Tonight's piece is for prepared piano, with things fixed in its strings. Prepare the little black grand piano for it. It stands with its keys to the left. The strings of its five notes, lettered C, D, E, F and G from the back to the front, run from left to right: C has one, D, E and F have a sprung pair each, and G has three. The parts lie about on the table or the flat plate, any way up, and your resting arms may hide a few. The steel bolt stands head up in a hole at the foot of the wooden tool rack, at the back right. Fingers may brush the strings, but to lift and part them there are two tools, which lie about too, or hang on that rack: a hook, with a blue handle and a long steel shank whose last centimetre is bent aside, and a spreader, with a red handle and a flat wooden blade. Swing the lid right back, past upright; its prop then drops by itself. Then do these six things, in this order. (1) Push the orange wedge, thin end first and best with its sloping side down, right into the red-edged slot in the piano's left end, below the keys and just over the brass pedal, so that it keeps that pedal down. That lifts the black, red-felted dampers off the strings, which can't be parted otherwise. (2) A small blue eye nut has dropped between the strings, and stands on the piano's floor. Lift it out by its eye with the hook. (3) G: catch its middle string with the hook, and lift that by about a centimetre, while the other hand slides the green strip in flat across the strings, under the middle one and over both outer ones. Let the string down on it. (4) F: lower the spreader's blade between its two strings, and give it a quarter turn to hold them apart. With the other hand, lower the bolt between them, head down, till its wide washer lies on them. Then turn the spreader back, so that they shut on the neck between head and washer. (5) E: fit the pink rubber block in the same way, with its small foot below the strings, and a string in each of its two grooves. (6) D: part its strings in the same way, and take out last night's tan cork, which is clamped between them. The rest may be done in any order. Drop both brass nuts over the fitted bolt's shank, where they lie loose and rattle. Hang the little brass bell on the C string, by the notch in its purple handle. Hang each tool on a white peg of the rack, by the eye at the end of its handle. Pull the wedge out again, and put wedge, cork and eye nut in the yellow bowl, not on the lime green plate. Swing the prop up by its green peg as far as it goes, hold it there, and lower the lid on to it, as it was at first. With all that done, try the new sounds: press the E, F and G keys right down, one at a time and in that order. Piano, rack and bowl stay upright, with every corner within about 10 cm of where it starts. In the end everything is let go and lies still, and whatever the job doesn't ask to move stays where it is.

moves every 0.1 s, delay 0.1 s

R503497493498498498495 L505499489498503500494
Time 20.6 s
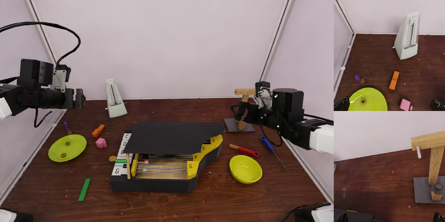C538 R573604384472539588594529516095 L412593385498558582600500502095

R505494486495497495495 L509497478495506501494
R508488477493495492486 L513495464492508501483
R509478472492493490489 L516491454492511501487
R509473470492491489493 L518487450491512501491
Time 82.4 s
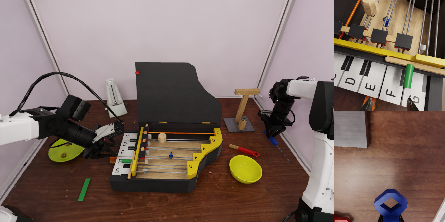C538 R619641388500600497600500510014 L460621347571568518523501403040

R509432509512496502490 L529486504506483484500
R508432511513495502490 L528486506507482484500
R500433512516493503490 L528487506507481483500
R494433513518492504490 L528488507508479482500
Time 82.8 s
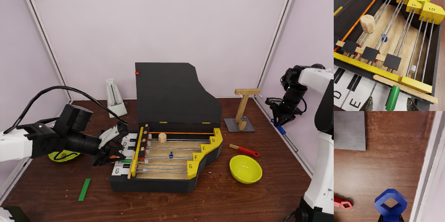C538 R622628393498600506599501513014 L467621343576560527534499406040

R489435513519492505490 L526488507508479482500
R482435516520491506490 L522487510508480483500
R477437516521490507490 L519484512509481484500
R475441515520491506490 L515482513508483485500
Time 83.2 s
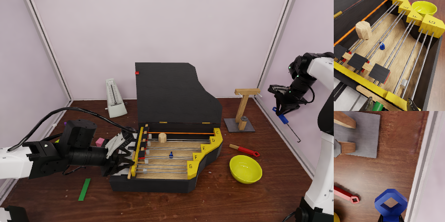C538 R620617397493598518598504520014 L473623341577553536544498410040

R469441513521490507490 L511481514508487488500
R466438513523490508490 L508480516507490491500
R466442512522490507490 L506481516506493493500
R460440513524488508490 L505485513505495495500
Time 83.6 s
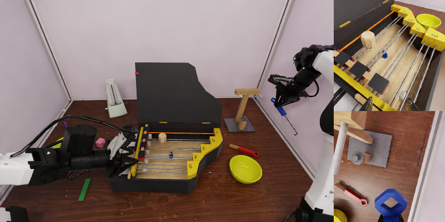C538 R614607399484594529596508527014 L475621341577547542549498413040

R456439514526488508490 L505486512505496495500
R459443513524489508490 L505486511505496495500
R455443510525488509490 L505486511505496495500
R453446506524488510490 L506486511505496495500
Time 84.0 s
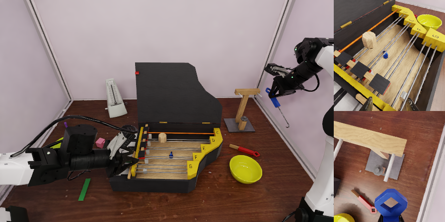C538 R606598402476588541593509535014 L475621341577547542549498413040

R455452505521489510490 L505486511505496495500
R452451502522488510490 L505486511505496495500
R450450501523488511490 L505486511505496495500
R452454499521489511490 L505486511505496495500
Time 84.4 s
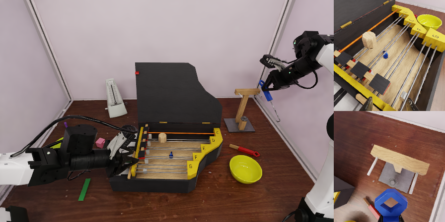C538 R596591402466580549589511545014 L475621341577547542549498413040

R449451497522488512490 L505486511505496495500
R448450496523488513490 L505487511505496495500
R450454494521488512490 L505489509504497496500
R448454490521488513490 L504491506503498497500
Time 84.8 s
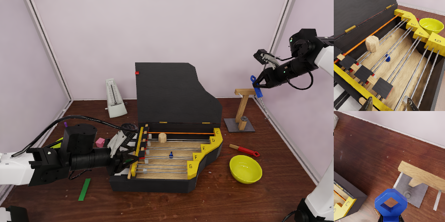C538 R584586399454571554583513554014 L475619343577544546551499414040

R447452489522487513490 L503492503502499498500
R449455487521488514490 L503493502
R448455484521487514490 L503494502
R448455483521487514490 L503494502
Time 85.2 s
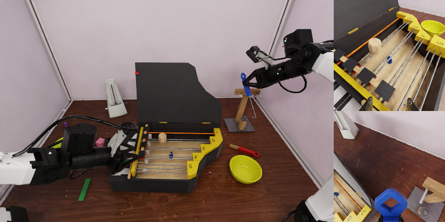C538 R572581396443560556576513563014 L475619344577544547552499415040

R449457481521487514490 L503494502
R448458479521487515490 L503494501
R449459476521487515490 L503494501
R450459475521487515490 L503494502
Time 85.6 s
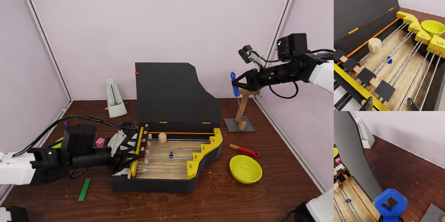C538 R559579390432548555568513572014 L475619344577544547552499415040

R449460473521486515490 L503494502
R450461472520486515490 L503494502
R451464471520486516490 L503494502
R452467470519487516490 L503494502
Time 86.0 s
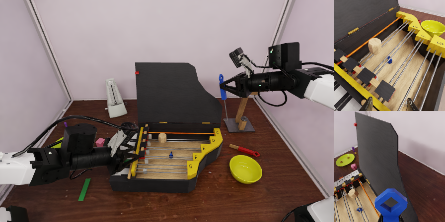C538 R546578383422536551558512581014 L475619344577543547552499415040

R454469469519488516490 L503494501
R455469469519489516490 L502494501
R457472471519490515490 L502496500
R459477473518491515490 L501498500
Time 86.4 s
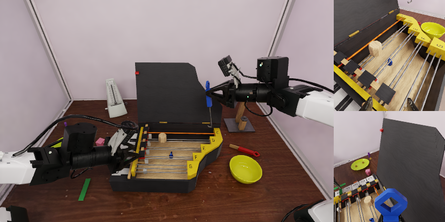C538 R531581373412523542545510589014 L476618344577542547552500415040

R461480476517493514490
R462484478516494514490
R462487481516495514490
R464490484514495513490
